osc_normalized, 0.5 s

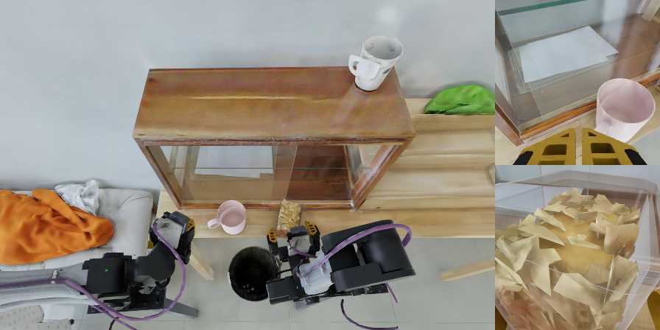R 148 -163 48, 98 9 -17, 10 -99 6, 92. L 144 110 167, 81 -46 -35, -50 -87 -1, 0. Camera -107 -43 889, 49 -1 -87, -6 -100 -3

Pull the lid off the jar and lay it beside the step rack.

[-0.064, 0.004, 0.124, 0.022, 0.668, -0.319, -1.00, -0.020, -0.125, 0.041, -0.029, -0.068, -0.027, 0.68]
